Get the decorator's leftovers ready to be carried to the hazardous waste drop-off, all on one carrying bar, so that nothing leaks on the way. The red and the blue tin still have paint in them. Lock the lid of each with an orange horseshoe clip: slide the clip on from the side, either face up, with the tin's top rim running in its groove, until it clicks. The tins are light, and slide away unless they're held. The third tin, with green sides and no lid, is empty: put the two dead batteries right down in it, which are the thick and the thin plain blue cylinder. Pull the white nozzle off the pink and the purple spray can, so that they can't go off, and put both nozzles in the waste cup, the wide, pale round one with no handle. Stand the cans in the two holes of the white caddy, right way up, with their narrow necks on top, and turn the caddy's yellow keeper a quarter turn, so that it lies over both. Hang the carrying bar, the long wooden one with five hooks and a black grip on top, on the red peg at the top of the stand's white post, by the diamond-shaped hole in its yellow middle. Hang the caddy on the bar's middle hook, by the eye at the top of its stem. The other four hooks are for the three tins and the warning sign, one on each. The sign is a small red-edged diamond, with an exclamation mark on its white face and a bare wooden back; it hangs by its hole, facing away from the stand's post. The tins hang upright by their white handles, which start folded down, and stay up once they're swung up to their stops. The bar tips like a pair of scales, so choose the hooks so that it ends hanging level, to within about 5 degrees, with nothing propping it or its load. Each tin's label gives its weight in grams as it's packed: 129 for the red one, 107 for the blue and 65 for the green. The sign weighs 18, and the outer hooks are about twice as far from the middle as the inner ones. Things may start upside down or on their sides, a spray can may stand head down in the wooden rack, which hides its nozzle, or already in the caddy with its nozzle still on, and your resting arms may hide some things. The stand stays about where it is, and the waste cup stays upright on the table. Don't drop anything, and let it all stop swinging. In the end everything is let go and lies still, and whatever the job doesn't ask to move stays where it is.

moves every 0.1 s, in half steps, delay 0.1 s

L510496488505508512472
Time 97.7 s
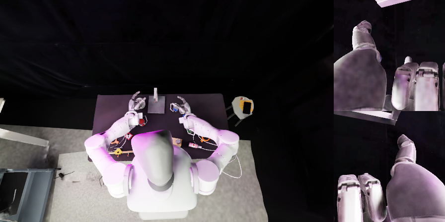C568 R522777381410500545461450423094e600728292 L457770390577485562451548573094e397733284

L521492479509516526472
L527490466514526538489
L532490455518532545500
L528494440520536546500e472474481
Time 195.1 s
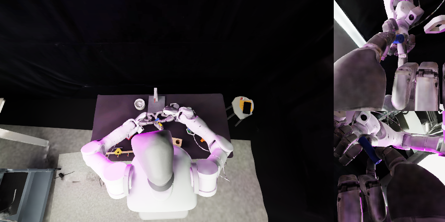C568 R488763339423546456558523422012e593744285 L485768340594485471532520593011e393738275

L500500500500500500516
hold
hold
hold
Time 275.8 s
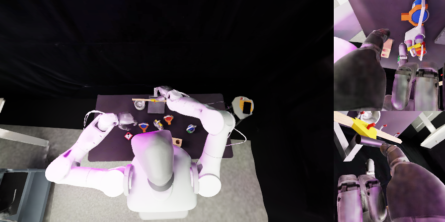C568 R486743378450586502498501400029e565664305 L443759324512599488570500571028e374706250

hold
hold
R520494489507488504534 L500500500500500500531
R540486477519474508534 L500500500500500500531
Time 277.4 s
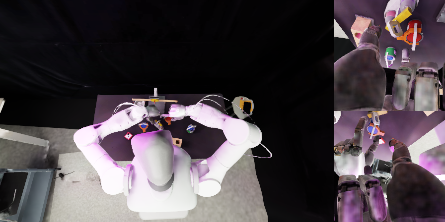C568 R508745335462591514590540485062e587657290 L487773343512598487570501572057e395709291

R501528440535448481500e509502497
R496534443533446481500e520518504
R492536450530450482500
R489536453528454483500
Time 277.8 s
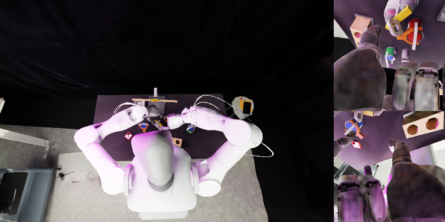C568 R508752323468592523592525530062e587657290 L486773343512598487570501572057e395709291

R491528462520464487500e507518511
R493520473516474490500e518524510
R498510487508488494500
hold
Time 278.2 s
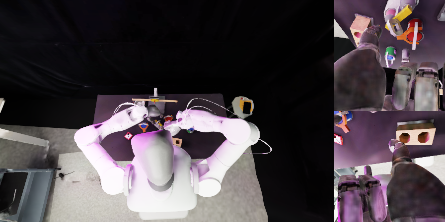C568 R507756317470591528586513550062e587659292 L487773343512598487570501572057e395709291

hold
hold
L505524497
L508546494
L507550492
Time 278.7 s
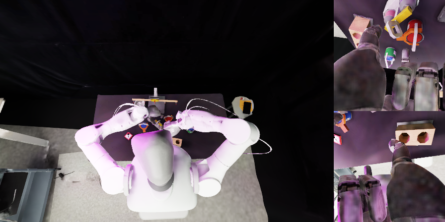C568 R507756317470591528586513550062e587659292 L487778343512598487570501572057e396711292

L506546493502500499500
L503526497
L501508498
hold
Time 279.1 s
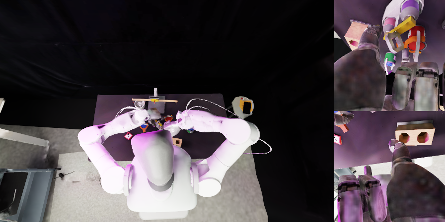C568 R507756317470591528586513550062e587659292 L488784342513598488570499572057e397714292

hold
L500500500500500500460
L500500500500500500460
L500500500500500500466
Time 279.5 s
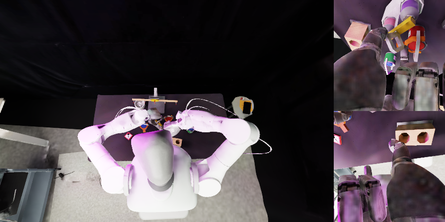C568 R507756317470591528586513550062e587659292 L488784342513598488570499572036e397714292

L500500500500500500467
L500500500500500500467
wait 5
R485478500503500503500 L498472499
R469456499505500506500 L498444499498500499490
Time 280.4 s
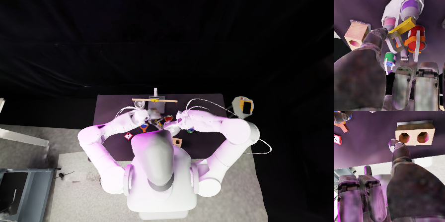C568 R505754316469591528585513550062e586658292 L488782341513598488570500572036e396712292

R448448499508500507500 L482418490484498497490
R432450498510500507500e489494501 L465404479468496495490
R426472497510502509500e482506518 L455398476463496491490
R430494496509502511500 L454398474461496490490
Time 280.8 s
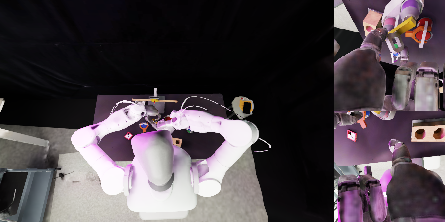C568 R492745316464587535585515550062e583656292 L482763338517594469568511572036e392706288

R445512496508500509500 L454404474462494493490
R459524498505500504500 L457410475465494492490
R480516498 L468432482475496494490
R494504498 L477452487482498497490
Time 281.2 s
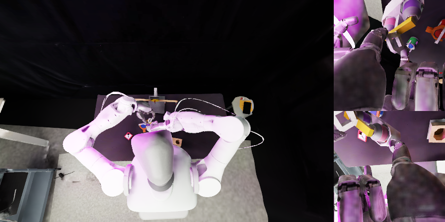C568 R483748316461584538585516551062e578658296 L473745333523582448567526570036e388702284

L490476493490500497490
L496494499
hold
hold
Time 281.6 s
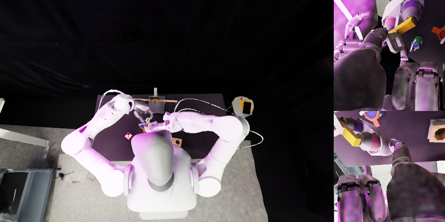C568 R483748315461584538585516551062e577659297 L472742332524580445567528569036e387701283

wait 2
R491520510499500502500
R482540520
R480544517
R481540515499498502500
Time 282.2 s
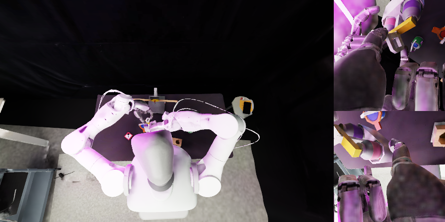C568 R480754319460583538585517551062e574662301 L472742332524580445567528569036e387701283

R489522507
R498506499e489496501
Re492492498
hold
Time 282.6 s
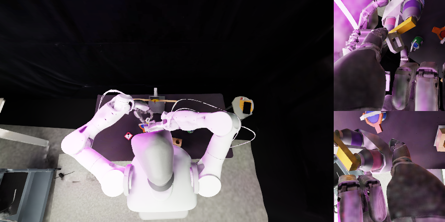C568 R479757320460583538584517551062e571664303 L472742332524580445567528569036e387701283

R500500500500500500460
R500500500500500500460
R500500500500500500461
R500500500500500500461
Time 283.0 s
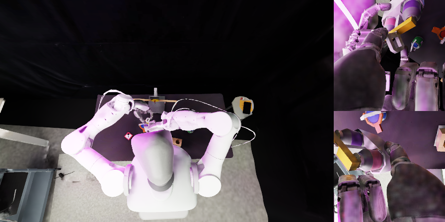C568 R479757320460583538584517551043e571664303 L472742332524580445567528569036e387701283

R500500500500500500461
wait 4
L500500500500500500523
L500500500500500500523
L500500500500500500520
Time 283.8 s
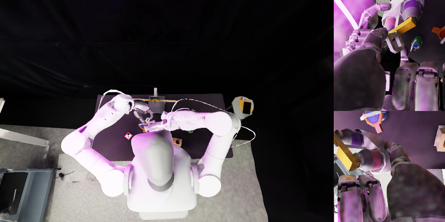C568 R479757320460583538584517551043e571664303 L472742332524580445567528569050e387701283

hold
hold
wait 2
L494480513
L490458528
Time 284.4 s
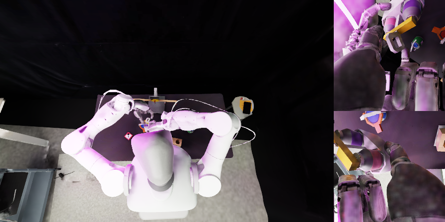C568 R479757320460583538584517551043e571664303 L471740333524580445567528569053e388700283

L489456530
L489464524
L494480513
L499494504
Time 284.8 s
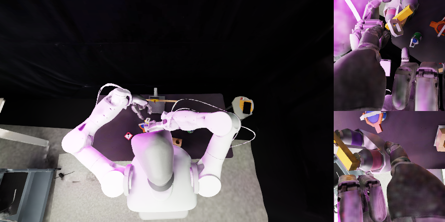C568 R479757320460583538584517551043e571664303 L469733338524580445567527569053e389698285

hold
hold
R502516521505514497490
R504534541510528495490
R505554560516542490490
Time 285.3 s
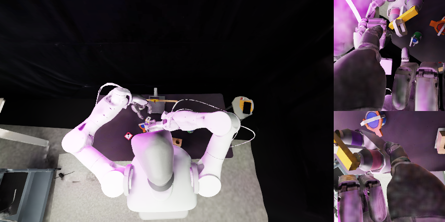C568 R479760325465582545589514543043e568665305 L469733338524580445567527569053e390697285

R505566575519550487490e435512520
R507570581519554485490e424522523
R506570583521554485490
R505568575520550487490 L483508489498496501500
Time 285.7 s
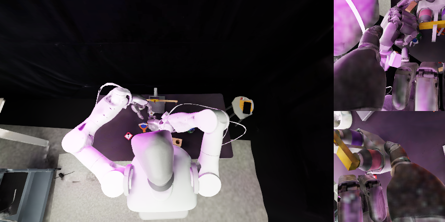C568 R481775342496576565600501505043e557671309 L469733338524580445567528569053e388698284

R504564570519548487490 L465516479496492501500
R503548553514536489490e482578524 L447526469493488502500
R500534535509524492490e504572520 L434532462491486502500e460504438
R503518518503514497490 L434532462491484502500e464504437
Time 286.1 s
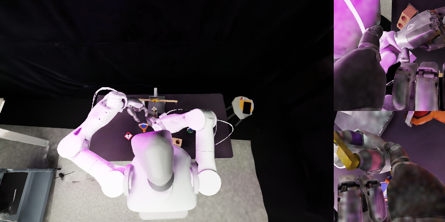C568 R482785355521568570597494476043e550683314 L459738331527577443561532572053e383699276

R499506502 L441526466492486500500
L456520474494490500500
Re524524505 L466516481496492501500
Re524522505 L484508491
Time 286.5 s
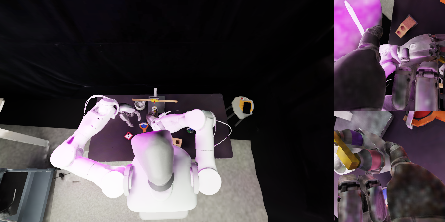C568 R481785355522567570597494475043e551687315 L449743326531575442555536576053e378701266

L497502497
hold
hold
hold
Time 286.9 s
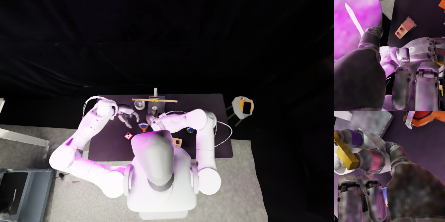C568 R482786355522568570597494475043e552689315 L449743325532575442555536576053e378701265

hold
hold
hold
hold
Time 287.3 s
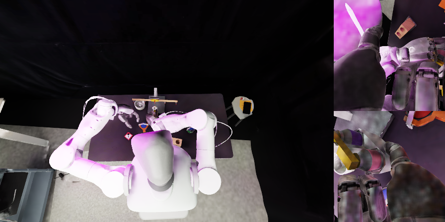C568 R482786355523568570597494475043e553690315 L449743325532575442555536576053e378701265

R502500515
R502500530
R500500534
R499502531501498498490
R500504527
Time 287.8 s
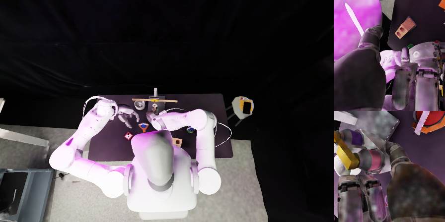C568 R482786362523567570597493475043e553690315 L449743325532575442555536576053e378701265

R499506523
R500510521504500501490
R501512519506500500490
R499510518513500500490
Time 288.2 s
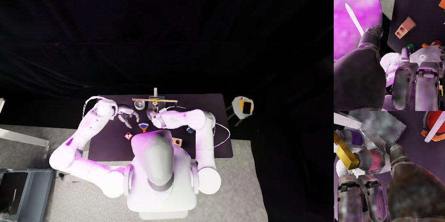C568 R483788366523565572597494475043e551692316 L449743325532575442555536576053e378701265

R498510520516498501490
R499512518518498501490
R501512519519500499490
R499514516517500499490
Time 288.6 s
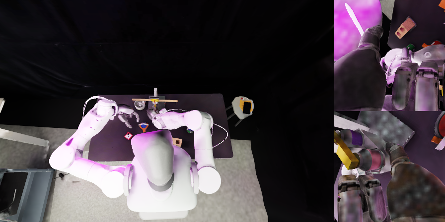C568 R483790371523555580597497475043e549696316 L449743325532575442555536576053e378701265

R499516516516500501490
R500510508508500500490
R500504500
hold
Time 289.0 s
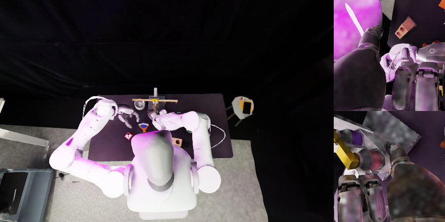C568 R483792373523549584597499475043e547700316 L449743325532575442555536576053e378701265

hold
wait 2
R500500500500500500516
R500500500500500500516
R500500500500500500515
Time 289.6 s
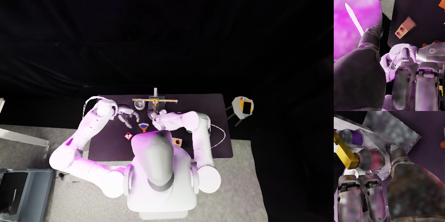C568 R482792373523549584597499475050e547700316 L449743325532575442555536576053e378701265

hold
hold
hold
hold
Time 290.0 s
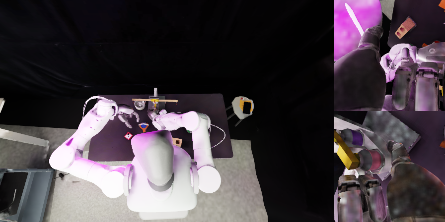C568 R482792373523549584597499475053e547699316 L449743325532575442555536576053e378701265

R496488480
R489476459
R489474459
R492478464
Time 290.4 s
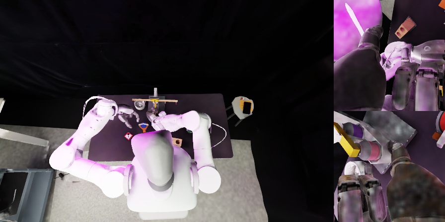C568 R481788366522550584597499475053e548697316 L449743325532575442555536576053e378701265

R495488482e512502502
R499496498e512508502
hold
hold
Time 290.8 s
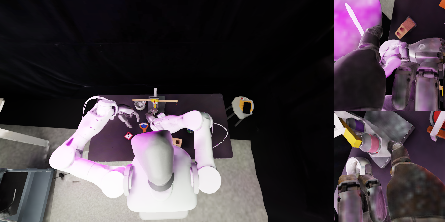C568 R480786364522549584597499475053e549696316 L449743325532575442555536576053e378701265

hold
R506492487486506511513
R514484475475512520513
R525474466464516529507
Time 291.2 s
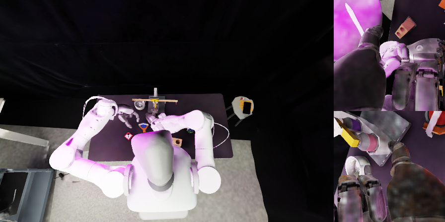C568 R481785361522559578595503470064e556695315 L449743325532575442555536576053e378701265

R530470457454520536500
R546470466453526540500
R559476472453528540500e620512469
R573480480455530539500e621518457
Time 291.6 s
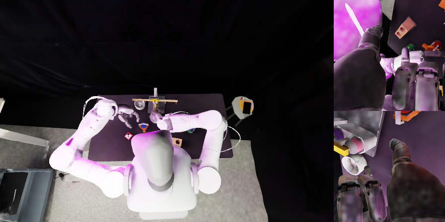C568 R490779353512586549586516451064e576694311 L449743325532575442555536576053e378701265

R582484483456532537500
R586484486454534536500
R588484486453534538500
R586488490455532539500
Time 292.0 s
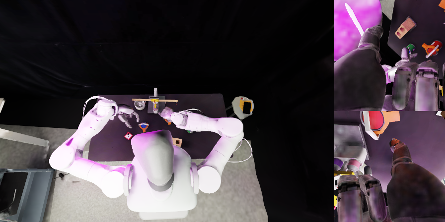C568 R508776349493599515566516426064e597697300 L449743325532575442555536576053e378701265

R586492492457532539500
R576514504460526542500
R564532515463520545500
R538562528476510545500
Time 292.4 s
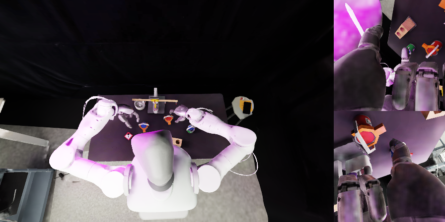C568 R524778350463592489546508412064e607703291 L449743325532575442555536576053e378701265

R517586543487502542500
R483594535483496530500
R460590528478494518500
R452564513479492508500
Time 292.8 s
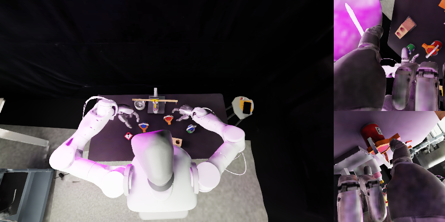C568 R523797358443579477545507411064e600716296 L449743325532575442555536576053e378701265

R455542503483492501500
R475518501492496500500
R492504498
hold
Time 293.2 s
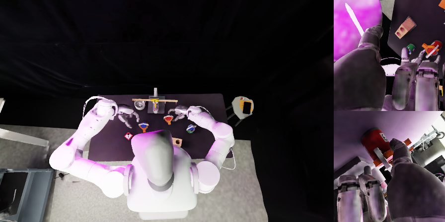C568 R517802358443576469548500412064e591722301 L449743325532575442555536576053e378701265

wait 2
R487518494
R474536488
R470538483
R474534484
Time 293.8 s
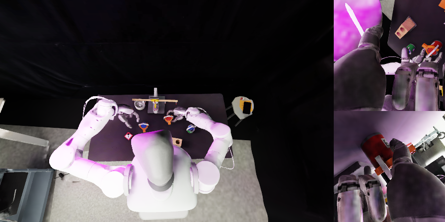C568 R513808356443576469548500412064e589725302 L449743325532575442555536576053e378701265

R486520492
R494506498
hold
hold
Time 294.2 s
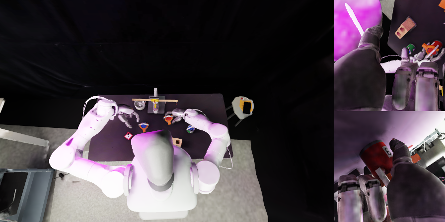C568 R511810355443576469548500412064e587727302 L449743325532575442555536576053e378701265

R500500500500500500460
R500500500500500500460
R500500500500500500460
R500502500500500500460
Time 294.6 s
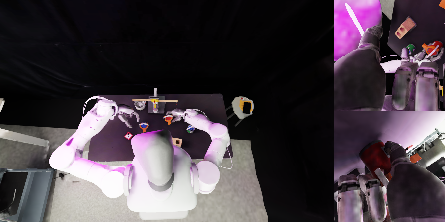C568 R511810355443576469548500412047e587727302 L449743325532575442555536576053e378701265

R500502500500500500460
hold
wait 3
R502474499
R502446501
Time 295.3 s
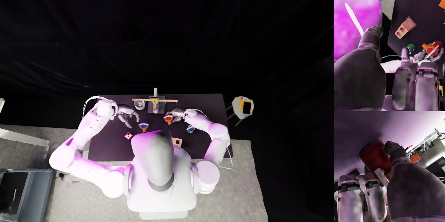C568 R511808354443576469548500412047e589725301 L449743325532575442555536576053e378701265

R521434513501516498490
R538438520501530498490
R555436527500538500490
R560432530500544500490
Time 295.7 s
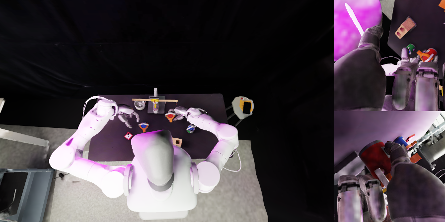C568 R518795358439577480531499405047e599717297 L449743325532575442555536576053e378701265

R549446525501536498490
R535460517501524498490
R518480510500512500490
R505494504
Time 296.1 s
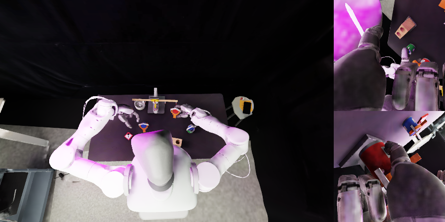C568 R525786362437578492512499401047e606712291 L449743325532575442555536576053e378701265

hold
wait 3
R501498517
R501500532
R497500530
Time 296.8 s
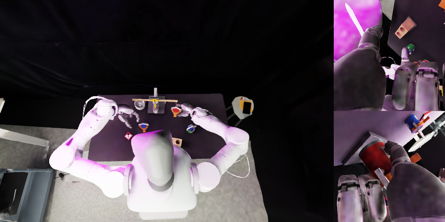C568 R526786365437578492511499401047e605712292 L449743325532575442555536576053e378701265

R497500530
R498500527
R498500522
R498500520
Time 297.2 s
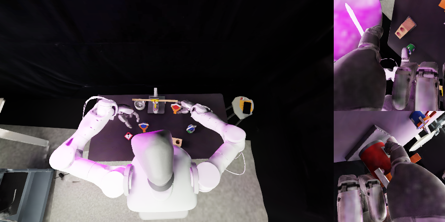C568 R526786371437578492511499401047e602713295 L449743325532575442555536576053e378701265

R498502522
R499510518
R498514514
R498518512
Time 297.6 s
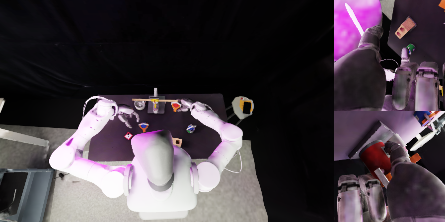C568 R526788376437578492511499401047e599715297 L449743325532575442555536576053e378701265

R499520510
R495526503
R490532499
R485534500
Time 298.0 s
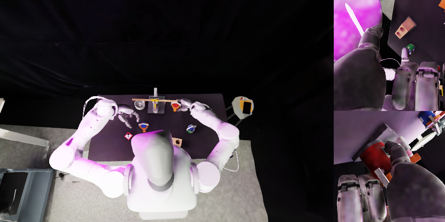C568 R525794377437578492511499401047e596718299 L449743325532575442555536576053e378701265

R485532500
R485532500
R484532499
R482530499
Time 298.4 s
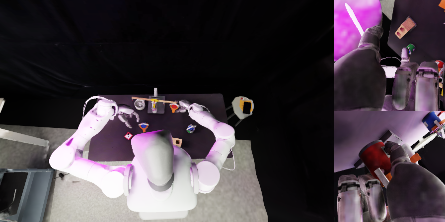C568 R522801377437578492511499401047e592722301 L449743325532575442555536576053e378701265

R482530499
R479530500
R479528500
R479526500
